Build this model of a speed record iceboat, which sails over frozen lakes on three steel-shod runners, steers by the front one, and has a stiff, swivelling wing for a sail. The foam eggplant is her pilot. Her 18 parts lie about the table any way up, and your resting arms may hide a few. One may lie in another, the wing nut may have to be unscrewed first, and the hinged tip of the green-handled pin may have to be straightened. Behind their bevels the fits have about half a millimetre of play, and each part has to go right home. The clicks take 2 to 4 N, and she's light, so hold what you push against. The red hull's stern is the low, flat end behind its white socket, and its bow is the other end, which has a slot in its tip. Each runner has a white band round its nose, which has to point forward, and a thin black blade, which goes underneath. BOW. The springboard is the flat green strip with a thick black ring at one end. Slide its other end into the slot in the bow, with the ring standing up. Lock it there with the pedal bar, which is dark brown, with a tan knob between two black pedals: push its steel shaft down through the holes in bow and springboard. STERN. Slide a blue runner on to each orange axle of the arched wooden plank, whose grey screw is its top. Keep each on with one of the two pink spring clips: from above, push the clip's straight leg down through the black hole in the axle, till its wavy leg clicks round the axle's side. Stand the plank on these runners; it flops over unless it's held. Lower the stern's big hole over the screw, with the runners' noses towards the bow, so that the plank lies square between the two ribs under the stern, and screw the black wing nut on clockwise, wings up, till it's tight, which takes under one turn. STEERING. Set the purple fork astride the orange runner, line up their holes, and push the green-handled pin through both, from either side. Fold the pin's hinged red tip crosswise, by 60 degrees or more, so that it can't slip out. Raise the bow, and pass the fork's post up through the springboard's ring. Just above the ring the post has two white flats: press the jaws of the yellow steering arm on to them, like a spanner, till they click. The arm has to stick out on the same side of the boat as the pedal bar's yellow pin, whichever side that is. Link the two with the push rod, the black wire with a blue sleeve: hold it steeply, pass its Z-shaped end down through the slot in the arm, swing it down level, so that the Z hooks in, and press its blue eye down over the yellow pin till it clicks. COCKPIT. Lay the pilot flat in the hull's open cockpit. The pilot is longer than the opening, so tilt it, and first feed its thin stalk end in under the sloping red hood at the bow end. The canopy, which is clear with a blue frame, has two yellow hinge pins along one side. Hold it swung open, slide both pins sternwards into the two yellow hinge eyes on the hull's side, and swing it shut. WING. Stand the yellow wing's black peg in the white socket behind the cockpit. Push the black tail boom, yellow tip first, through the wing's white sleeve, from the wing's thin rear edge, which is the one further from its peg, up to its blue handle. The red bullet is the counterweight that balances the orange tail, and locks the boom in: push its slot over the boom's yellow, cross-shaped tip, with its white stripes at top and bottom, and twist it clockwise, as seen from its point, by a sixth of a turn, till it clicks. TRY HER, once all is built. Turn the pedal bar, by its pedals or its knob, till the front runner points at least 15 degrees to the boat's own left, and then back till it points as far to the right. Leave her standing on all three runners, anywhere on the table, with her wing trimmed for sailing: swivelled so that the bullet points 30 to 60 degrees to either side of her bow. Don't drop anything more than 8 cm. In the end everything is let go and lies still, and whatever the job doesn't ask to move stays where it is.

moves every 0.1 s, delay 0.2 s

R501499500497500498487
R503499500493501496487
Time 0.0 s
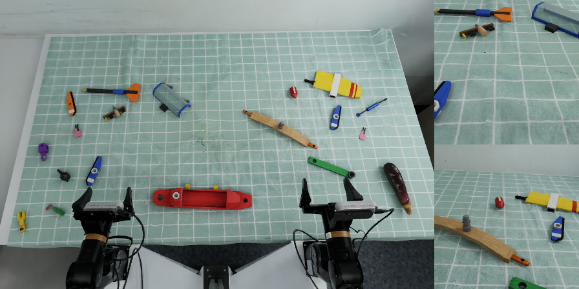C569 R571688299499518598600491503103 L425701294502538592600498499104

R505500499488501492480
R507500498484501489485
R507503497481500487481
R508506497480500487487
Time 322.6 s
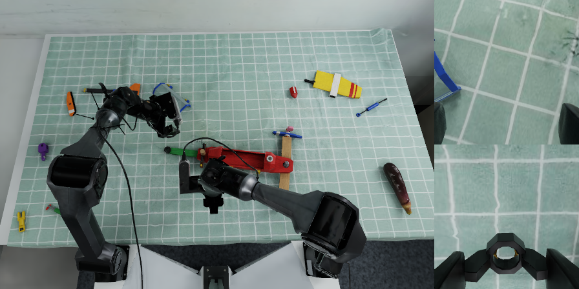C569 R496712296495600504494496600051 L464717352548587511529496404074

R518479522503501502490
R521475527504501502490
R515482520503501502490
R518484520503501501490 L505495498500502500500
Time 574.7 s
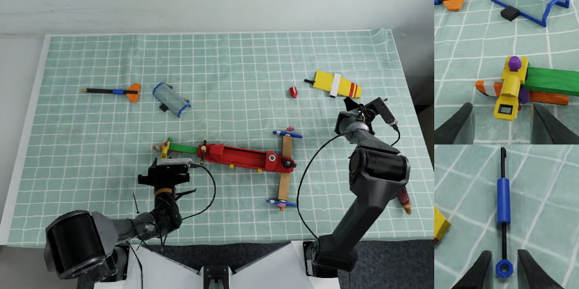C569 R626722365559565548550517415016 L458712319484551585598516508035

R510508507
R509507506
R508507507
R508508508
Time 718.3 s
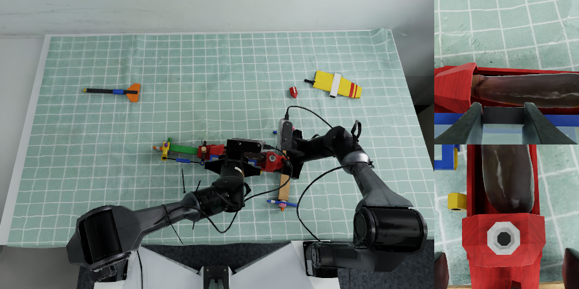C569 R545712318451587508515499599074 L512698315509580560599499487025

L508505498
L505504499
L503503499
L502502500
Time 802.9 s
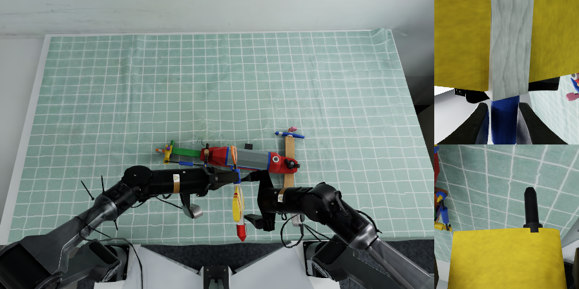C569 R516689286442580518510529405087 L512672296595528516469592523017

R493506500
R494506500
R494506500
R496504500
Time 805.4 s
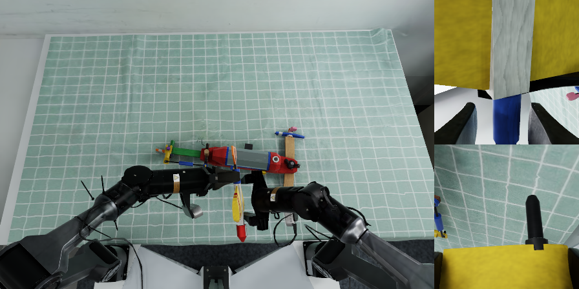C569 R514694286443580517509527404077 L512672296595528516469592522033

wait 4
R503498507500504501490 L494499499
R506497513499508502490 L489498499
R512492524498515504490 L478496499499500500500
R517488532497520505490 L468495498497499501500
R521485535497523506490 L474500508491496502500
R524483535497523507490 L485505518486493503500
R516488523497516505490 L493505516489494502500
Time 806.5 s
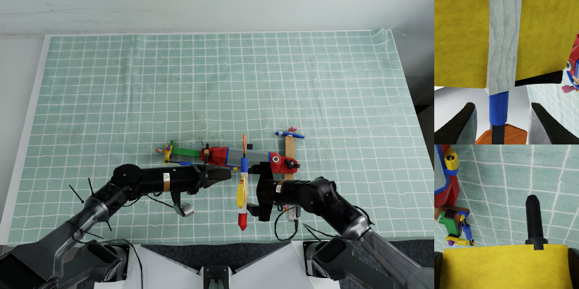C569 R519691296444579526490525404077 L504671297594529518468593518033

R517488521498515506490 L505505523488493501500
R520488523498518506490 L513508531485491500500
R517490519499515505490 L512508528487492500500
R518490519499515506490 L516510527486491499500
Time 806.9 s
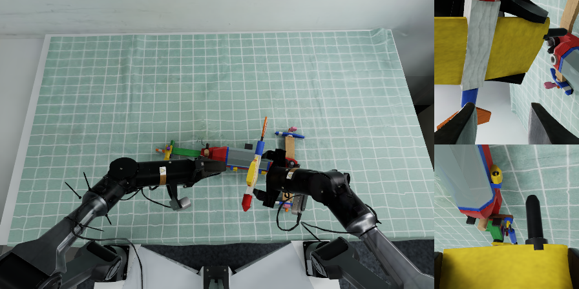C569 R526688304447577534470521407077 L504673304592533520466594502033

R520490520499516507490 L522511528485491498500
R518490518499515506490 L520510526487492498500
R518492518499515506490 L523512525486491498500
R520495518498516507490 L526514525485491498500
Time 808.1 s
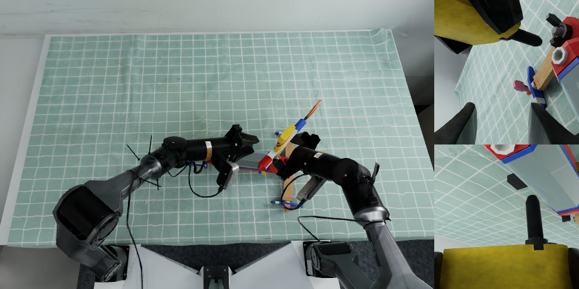C569 R542687319454572552431507428077 L527689323589539524474586456033

R511514508499509503490 L513503502497498497500
R509512507499507503490 L510502502498499498500
R507511505499505502490 L506500502
R505511503500504501490 L503499502
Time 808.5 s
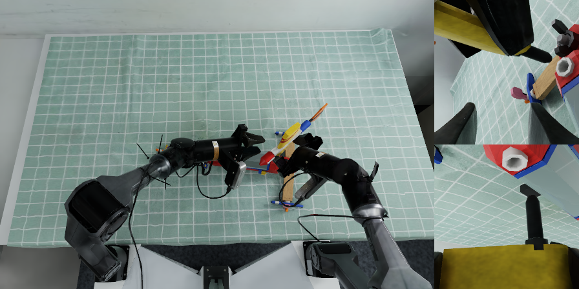C569 R545691321456572554424502435077 L532691324590537524479584451033

R505511501500503500490 L501498501
R505511501500503500490 L501498501
R504510501 L501498501
R504507501 L501498501
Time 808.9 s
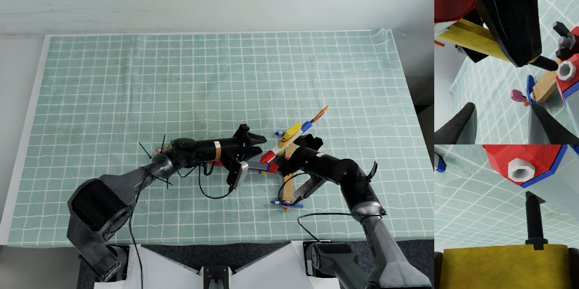C569 R546694322457572555422502437077 L533691324590537524479584450033

R503505501
R503504501
R503504501
R503503501
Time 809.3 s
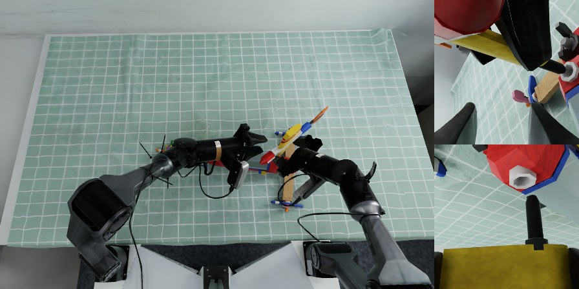C569 R546695322457572555422501437077 L533691324590536524479584451033

R503503500
R503503500
R502502500
hold
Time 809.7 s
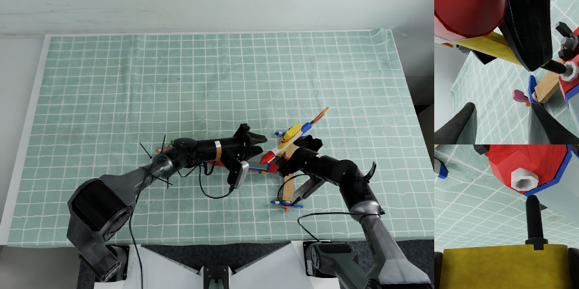C569 R546696322458572555421501438077 L533691324590537524479584451033

hold
hold
R501503501
R502505501500501501490
R503505501
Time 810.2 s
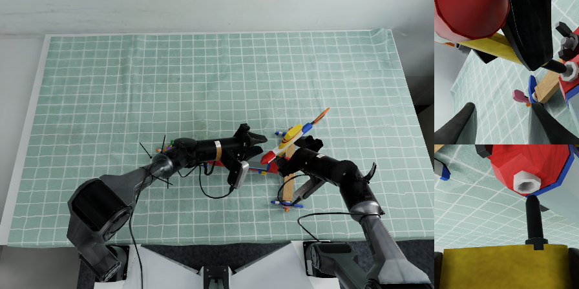C569 R547696322458572556421501439077 L533691324590537524479584451033

R502503501
hold
hold
hold
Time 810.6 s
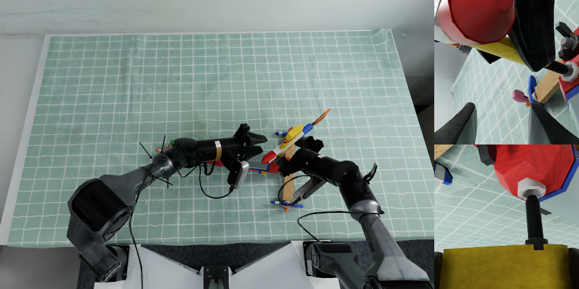C569 R547697323458571556421501439077 L533691324590537524479584451033

hold
R500501500499500500504
R500502500
R500504500
R500506500
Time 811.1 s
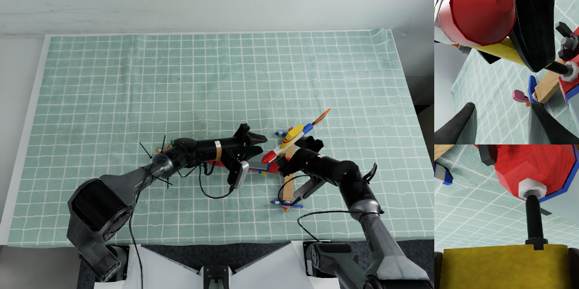C569 R547698323458571556421501439077 L533691324590537524479584451033

R499508500
R499508500
R499508500
R499509500
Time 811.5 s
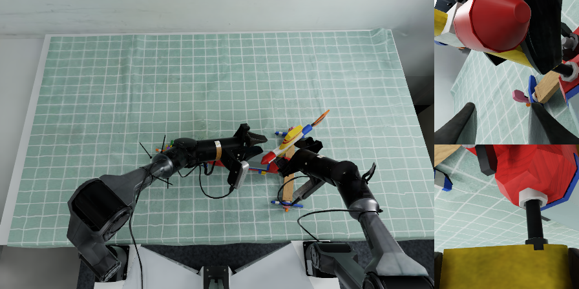C569 R547699323458572556420500440077 L533691324590537524479584451033

R499506500
R499503500
hold
hold
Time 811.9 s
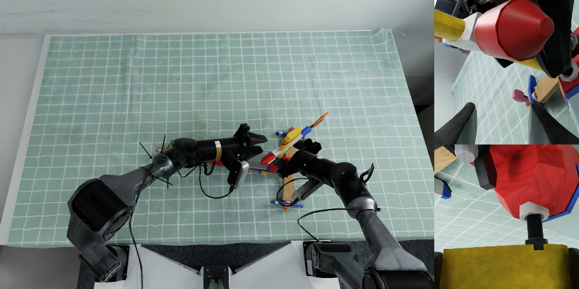C569 R547702323458572556420500440077 L533691324590537524479584451033

hold
R499503500
R500505500
R500507500
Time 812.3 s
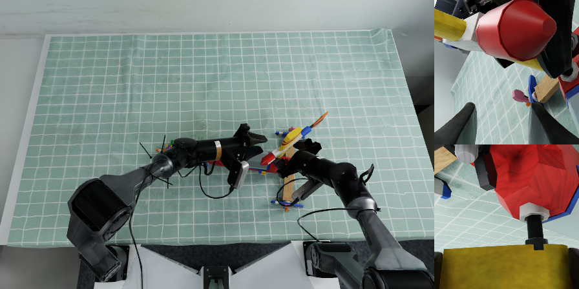C569 R547702323458572556420500440077 L533691324590537524479584451033

R500508500
R500507500
R500507500
R500508500
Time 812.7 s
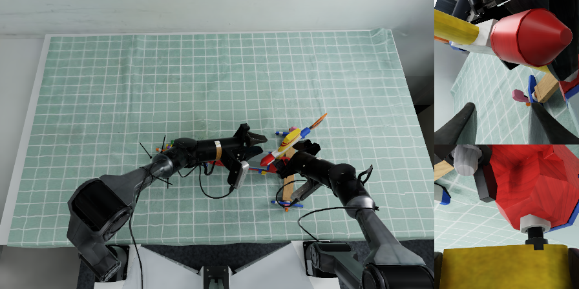C569 R547705323458572556420500440077 L533691324590537524479584451033

R500505500
R499503500
R499503499
R500503498
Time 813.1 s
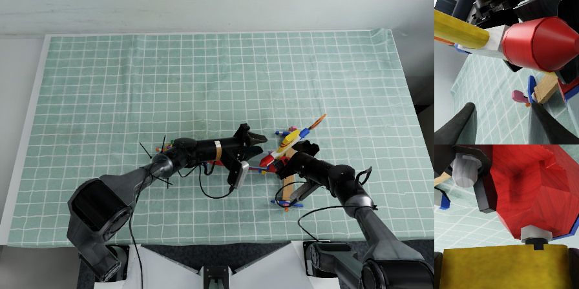C569 R547706323458571556420501440077 L533691324590537524479584451033

R500503498
R500503498
R500503498
R501502499
R501502499
R500502499
R500502499
R500502499
R500502499
R500501499
R500500500
R500500500500500500516
R500500500500500500516
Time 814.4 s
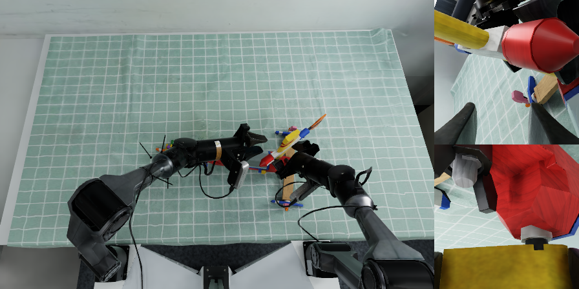C569 R547706323458571557420501440077 L533691324590537524479584451033

R500498501501500500510
R499495502
R498494502
R498494502
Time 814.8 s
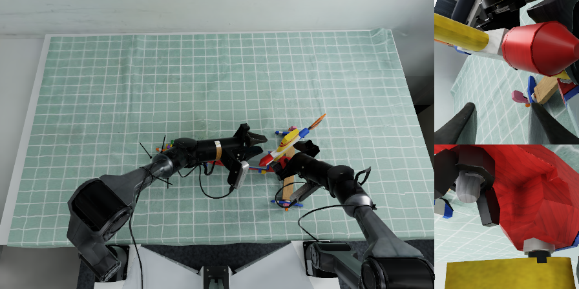C569 R548708323459572556419500441093 L533691324590537524479584451033

R499494502
R499495502
R499495502
R499496502
R499496502
R499497501
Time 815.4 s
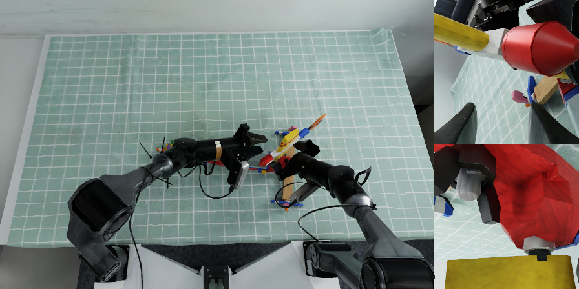C569 R548707323459572556420501441093 L533691324590537524479584451033

R499498501
hold
hold
hold
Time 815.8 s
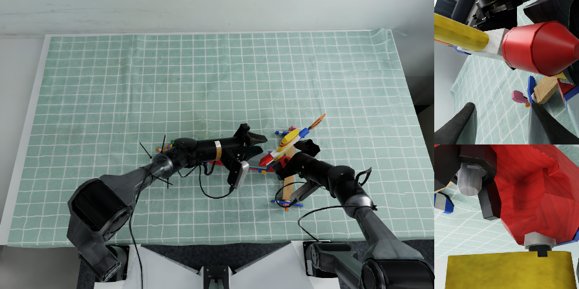C569 R548707323459571557419501441093 L533691324590537524479584451033

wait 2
R501499497 L496496507499496499500
R503498495 L493492514499491499500
R509496486 L486486525497484499500
R516495478 L479481532497479498500
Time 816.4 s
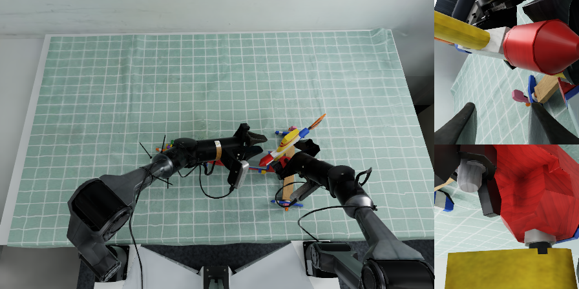C569 R548706323458571557420501440093 L532691325589537527481584449033

R518489470499500500500 L475480532495478498496
R517484466499499501500 L473483530495478498500
R512487471 L478488523495483498500
R508485470 L477492520495484498500
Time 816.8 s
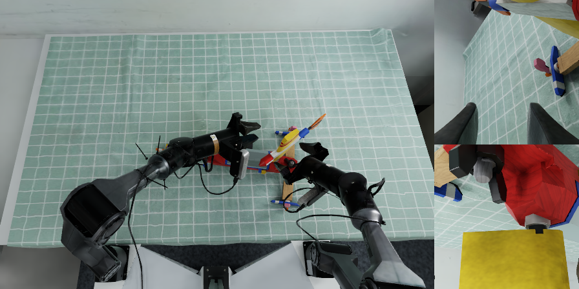C569 R553699317458568560420503440093 L526686335581537545494582443030

R507482469498500500500 L475493519494484499500
R507482472 L476494516494485499500
R506490474497500498500 L471497516492483499500
R506498475496501497500 L467498516490481499500
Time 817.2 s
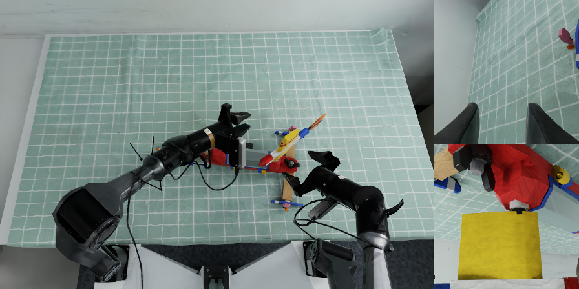C569 R556692308457567560421503439093 L520684341573539556505579439029

R504502482496501497500 L462501514488479499500
R503503490497501498500 L460505511487479499500
R503504496497502500500 L461508506485480499500
R503503498 L461510502484481499500
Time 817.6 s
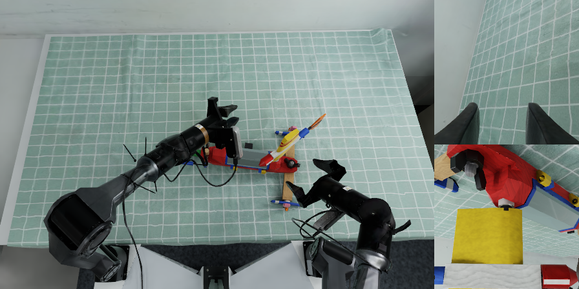C569 R556690302458569559421505439093 L510683346560545566520571433029

R503503499 L463513497483482499500
R503503499 L464514494482482499500
R502502499 L468516489481484498500
R502502499 L470518485480485498500
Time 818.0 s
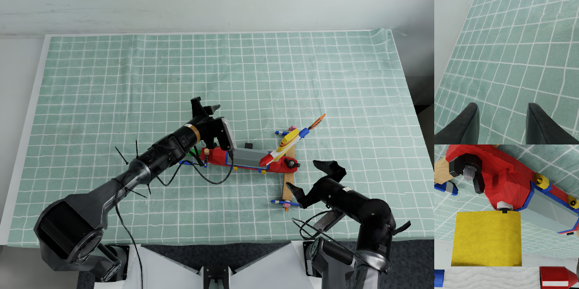C569 R557690302459570559420504440093 L499686346546557568536559427029

L474519480480487498500
L476519477479488498500
L480519473478489497500
L483518470478490497500
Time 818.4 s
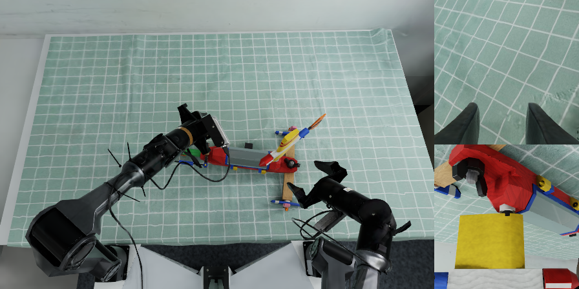C569 R557691302460570559420504440093 L491691341538569562548543423029

L487518468478492496500
L490516469480493496500
L493512476485495497500
L496511480488496497500
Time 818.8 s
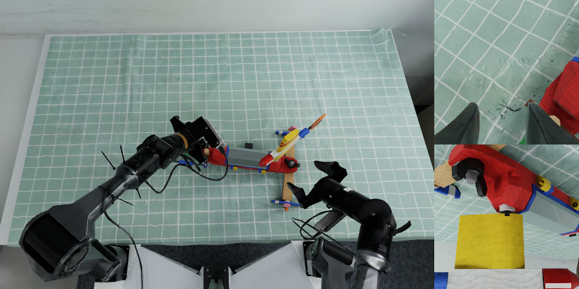C569 R557691302460570559420504440093 L487697330536582545559518421029

L498510483490497498500
L498509485491498498500
L498508487492498498500
L498507489494499499500
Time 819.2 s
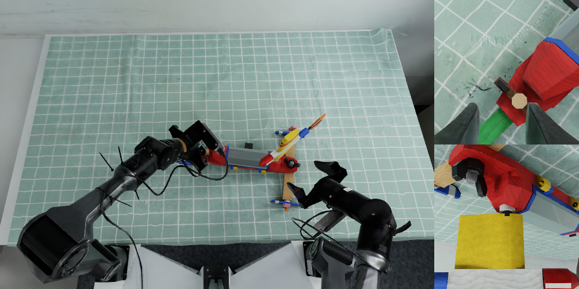C569 R557691302460570559420504440093 L488699325537585537562507422029

L498508494496499500500
L498510497
L499511499498500501500
L499513499
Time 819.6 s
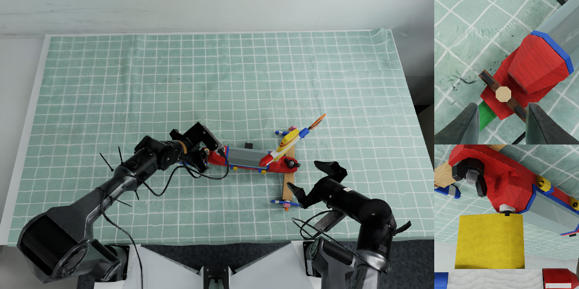C569 R557691302460570559420504440093 L488700322538586533564501423029

L498511500
L498508501
L498506501
L497506500
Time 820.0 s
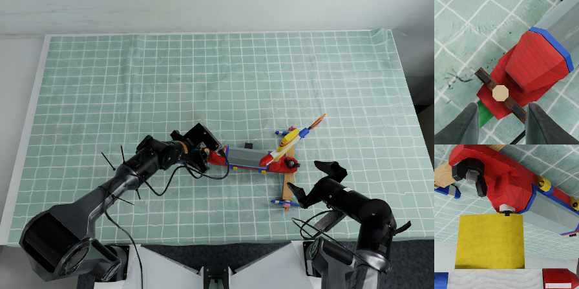C569 R557691302460570559420504440093 L489702322538587532564500423029

L497505500
L497505501
L498504501
L498503500
L499502500
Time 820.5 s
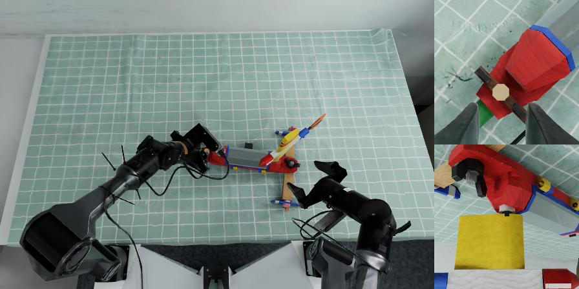C569 R557691302460570559420504440093 L489703322538587532564500423029

hold
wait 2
L502506503499500499500
L504511505
L503510505
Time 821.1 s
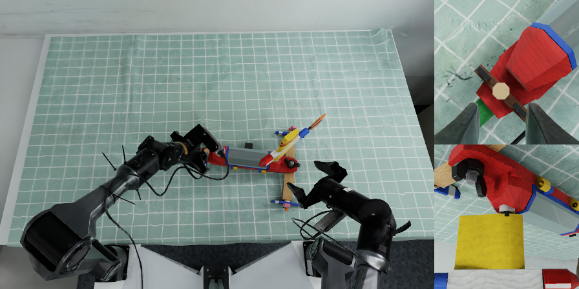C569 R557691302460570559420504440093 L488704322538587531563500423029

L504510505
L503509505
L503509504
L504508504
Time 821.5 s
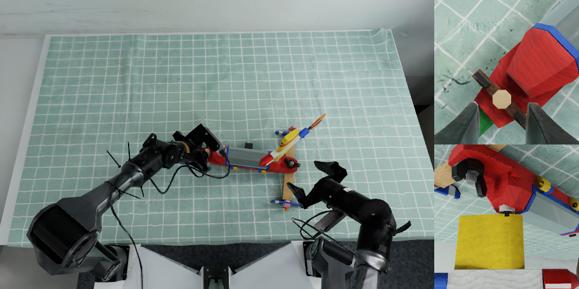C569 R557691302460570559420504440093 L490707323538587531563500423029

L503506503
L503506503
L504506503
L504505503
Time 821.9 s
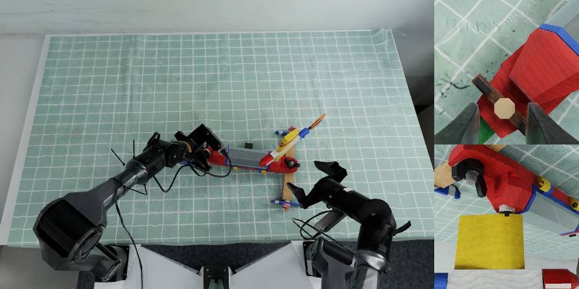C569 R557691302460570559420504440093 L490710325538587531563499423029

L503502502
L502500501
L502498501
L502498500
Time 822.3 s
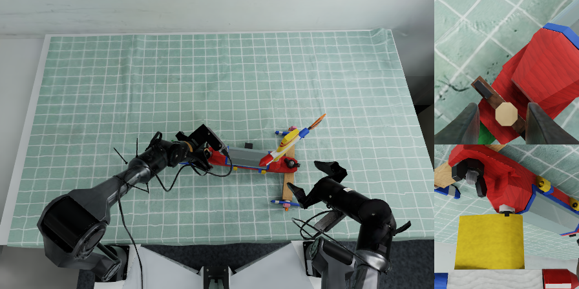C569 R557691302460570559420504440093 L491712325538587531564499423029

L501498500
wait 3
L501499500500499500477
L501499500500499500477
L501499500500499500490
L500499501501500500494
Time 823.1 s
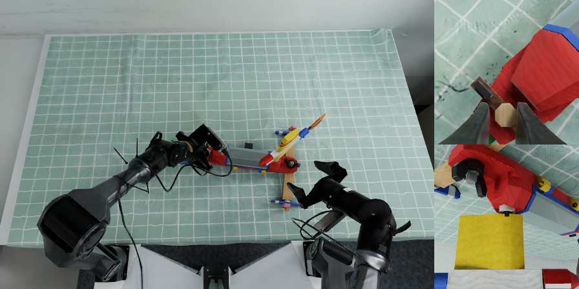C569 R557691302460570559420504440093 L491712325538587531564499423013

L500499501501500500494
L500499501501500500494
hold
hold
hold
